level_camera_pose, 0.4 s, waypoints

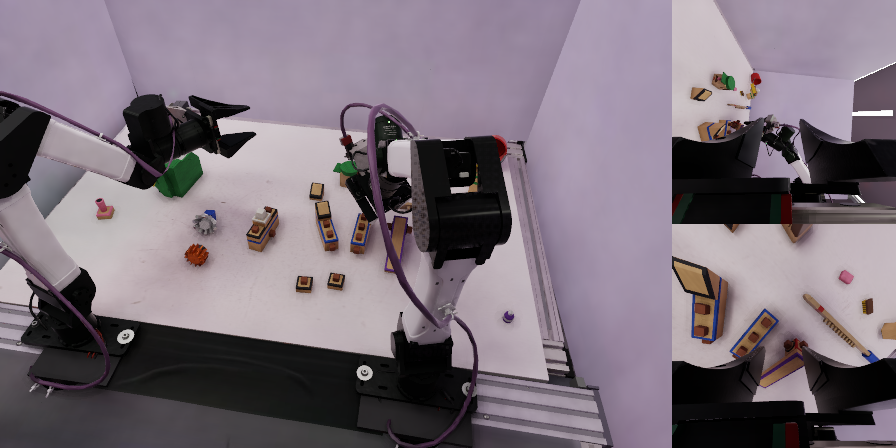R 101 651 686, -12 84 54, 85 -20 50, 60. L -188 492 788, 70 2 72, -5 -100 8, 57. Camera 727, 0 71 70, 100 0 0
R525663422488584554585480550060 L453623447570502572495400508057

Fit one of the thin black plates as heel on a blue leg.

R510661400477594525550490586060
